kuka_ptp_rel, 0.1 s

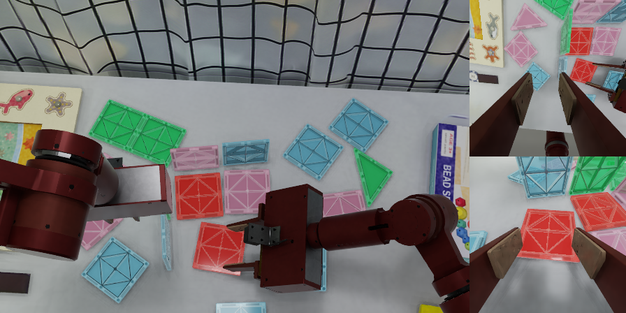R joints 150 -81 -128 -61 76 71 -68, 399 -21 23, 2 77 -64, 100 -2 0, 55. L joints -60 100 -152 106 59 54 -105, 398 128 166, 14 2 -99, 15 -99 0, 27. Camera 149 -34 917, 41 2 -91, 6 -100 0

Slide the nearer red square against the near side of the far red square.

R: PTP_REL {A1 0.31, A2 -1.07, A3 1.11, A4 1.29, A5 -0.99, A6 1.51, A7 -1.22}
L: GRIP(26.6)
